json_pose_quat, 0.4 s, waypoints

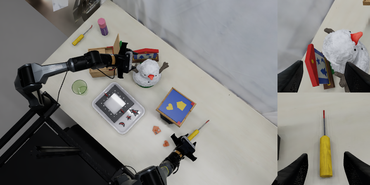R 383 -414 63, 81 -9 -58, -11 -99 -1, 50. L 458 46 266, 67 -36 -65, -73 -46 -50, 60. Camera 170 -243 1273, 18 16 -97, 67 -74 0
{"right": {"position": [0.383, -0.414, 0.063], "rotation": [0.024, 0.886, -0.052, 0.460], "gripper": 0.050}, "left": {"position": [0.458, 0.046, 0.266], "rotation": [0.049, -0.747, 0.515, -0.417], "gripper": 0.060}}

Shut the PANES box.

{"right": {"rotation": [0.024, 0.886, -0.052, 0.459]}, "left": {"position": [0.463, 0.153, 0.289], "rotation": [-0.100, -0.858, 0.353, -0.360]}}
